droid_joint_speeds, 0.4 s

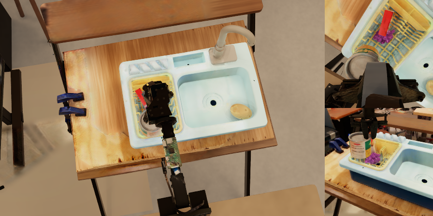R joints 2 3 -4 0 88 -36, 326 8 171, -1 1 -100, 61 -79 -1, 8. Camera 0 51 1253, 30 -5 -95, -16 -99 0

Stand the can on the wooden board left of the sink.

[0.44, 0.13, -0.18, -0.02, 0.04, -0.23, 1.00]
